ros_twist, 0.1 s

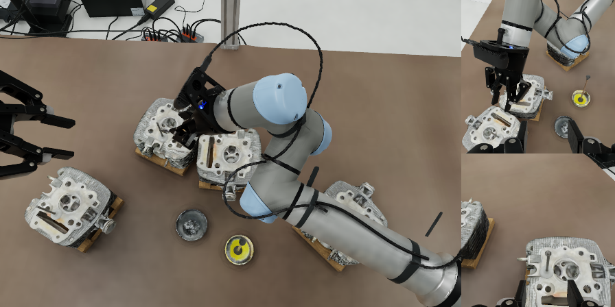R 539 85 244, 24 64 -73, 93 -36 0, 44. L 382 196 473, 18 -65 -74, -98 -16 -10, 44. Camera 210 -29 846, 40 -1 -92, 4 -100 3

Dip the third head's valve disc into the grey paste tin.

right_twist: {linear: {x: 0.000, y: 0.000, z: 0.000}, angular: {x: 0.00, y: 0.00, z: 0.00}}
right_gripper: {position: 0.044}
left_twist: {linear: {x: 0.000, y: 0.000, z: 0.000}, angular: {x: 0.00, y: 0.00, z: 0.00}}
left_gripper: {position: 0.044}
